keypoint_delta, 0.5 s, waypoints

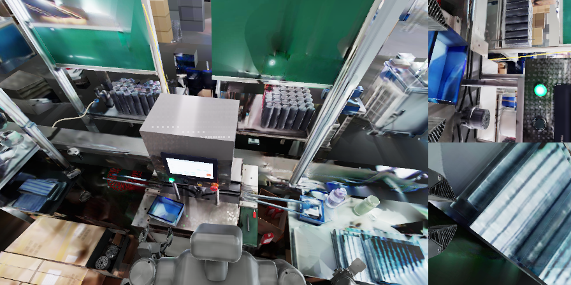R 705 1316 175, 52 84 15, 48 -15 -86, 31. L -292 1078 371, 4 26 97, 100 -1 -4, 105. Camera 1402, 0 75 66, 100 1 0

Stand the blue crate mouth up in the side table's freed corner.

R445451523482508507487511489 L438497493460501519462501477
